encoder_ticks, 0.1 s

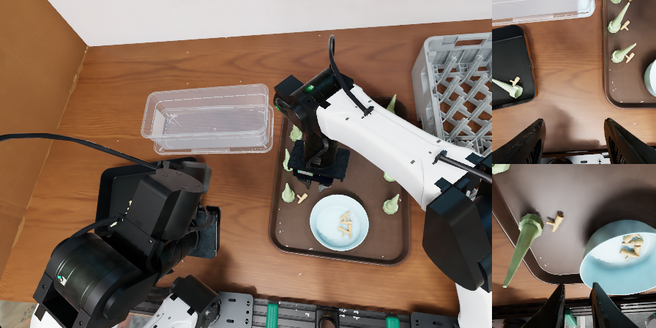R joints 44 121 104 -81 -13 54, 253 30 116, -25 8 -96, -21 -98 -2, 18. L joints -29 45 64 -83 -12 -23, 150 205 249, 50 -3 -87, -6 -100 0, 43. Camera 40 24 754, 37 22 -91, 10 -98 -19
2551,3427,3232,1131,1899,2659,18,1719,2557,2772,1108,1916,1788,43

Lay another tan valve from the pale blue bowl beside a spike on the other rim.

2600,3355,3159,1144,1995,2395,19,1719,2557,2772,1108,1916,1788,44
